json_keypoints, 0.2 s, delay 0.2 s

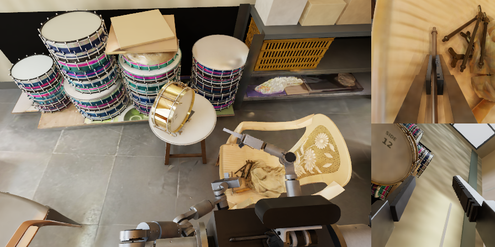R 517 -15 467, 54 84 0, -50 33 80, 43. L 433 -105 28, 49 -45 -75, -9 -88 47, 5. Camera -46 230 1328, 58 -4 -81, -7 -100 1
{"right": {"points": [451.8, -115.6, 467.2, 532.5, -24.9, 441.6, 500.6, -4.3, 492.1]}, "left": {"points": [374.8, -51.8, 118.2, 432.4, -116.5, 34.3, 434.6, -94.5, 22.6]}}

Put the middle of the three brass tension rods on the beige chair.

{"right": {"points": [451.8, -115.6, 467.4, 532.5, -24.8, 441.7, 500.5, -4.2, 492.4]}, "left": {"points": [374.6, -52.0, 117.6, 431.5, -122.5, 36.6, 435.0, -88.8, 18.9]}}
